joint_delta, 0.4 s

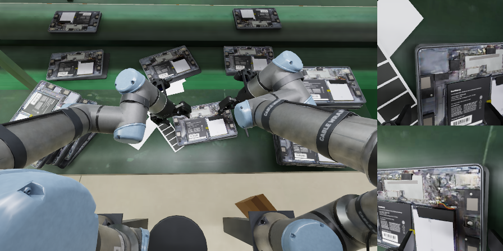R joints -71 -103 -126 -36 115 10, 451 -175 62, -7 41 -91, 14 -90 -42, 88. L joints -95 -99 -131 -33 66 -15, 422 25 66, 7 -41 -91, 14 -90 42, 88. Camera 79 4 767, 41 -2 -91, -2 -100 2

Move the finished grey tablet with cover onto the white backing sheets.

L495495499504500495500
